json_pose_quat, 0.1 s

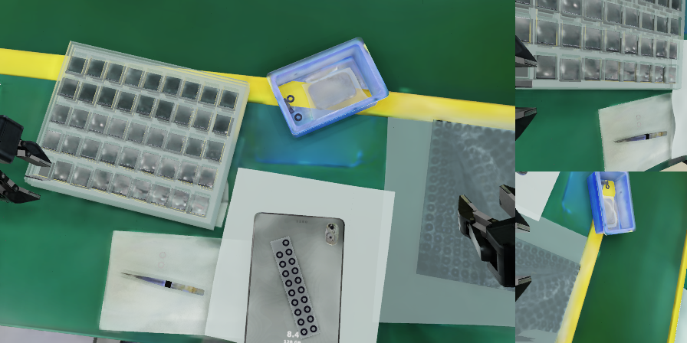R 323 -221 154, 60 22 -77, 34 -94 0, 44. L 308 360 65, -10 -49 -87, -99 12 5, 40. Camera 160 36 912, 22 3 -97, 12 -99 0
{"right": {"position": [0.323, -0.221, 0.154], "rotation": [0.058, -0.925, -0.165, -0.337], "gripper": 0.044}, "left": {"position": [0.308, 0.360, 0.065], "rotation": [0.207, 0.647, -0.718, 0.153], "gripper": 0.040}}

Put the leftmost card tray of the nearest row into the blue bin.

{"left": {"position": [0.312, 0.358, 0.067], "rotation": [0.204, 0.645, -0.719, 0.159]}}
